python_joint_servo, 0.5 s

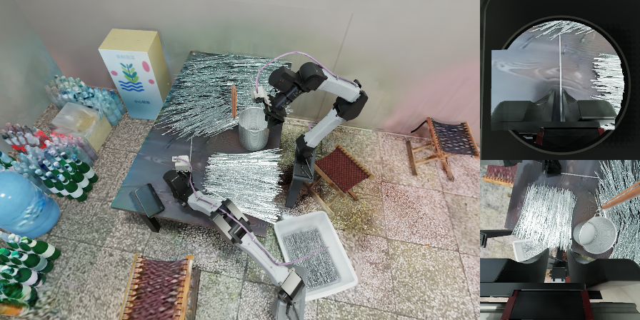R joints 19 61 88 -79 0 0, 193 -239 800, 59 22 -78, 34 -94 0, 39. L joints -29 159 127 7 45 18, 536 -115 511, 22 -93 -30, -97 -23 0, 20. Camera 148 500 1594, 12 -56 -82, -98 -21 0
right.servo_j([0.339, 1.057, 1.544, -1.374, -0.006, -0.007])
right.gripper.move(0.039)
left.servo_j([-0.507, 2.778, 2.209, 0.125, 0.777, 0.322])
left.gripper.move(0.020)

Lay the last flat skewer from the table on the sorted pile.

right.gripper.move(0.040)
left.servo_j([-0.520, 2.773, 2.187, 0.132, 0.748, 0.309])
left.gripper.move(0.021)
